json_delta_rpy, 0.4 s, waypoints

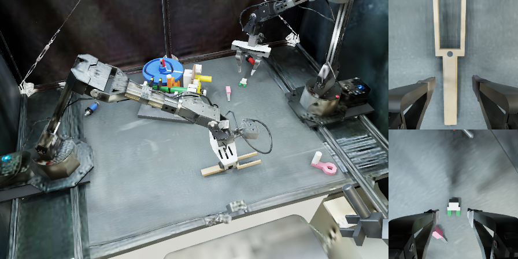R 240 -276 47, -19 16 -97, -63 -77 -1, 42. L -165 -38 42, -3 -26 -97, -100 5 1, 46. Camera -712 228 864, 64 -19 -74, -29 -96 0

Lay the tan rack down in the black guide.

{"right": {"position": {"x": 0.0, "y": 0.0, "z": 0.1}}, "left": {"position": {"x": 2.8, "y": -0.6, "z": -15.7}, "rotation": {"roll": 0.9, "pitch": -0.5, "yaw": 0.3}}}
